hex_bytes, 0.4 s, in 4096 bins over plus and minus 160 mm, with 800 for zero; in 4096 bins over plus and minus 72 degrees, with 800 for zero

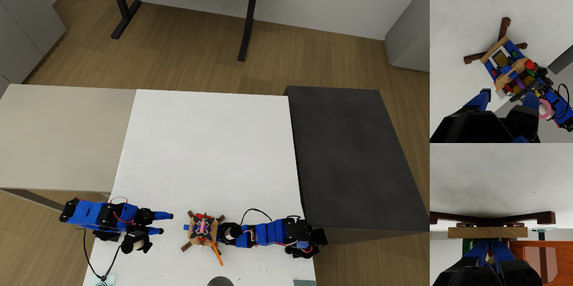R 6 789 75, -88 46 5, -6 -1 -100, 3. L -134 680 95, 72 68 -10, 56 -49 66, 45. Camera 824, 2 88 47, 100 -2 0

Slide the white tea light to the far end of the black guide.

8067FC80D80880E805FB3800800800800800800989
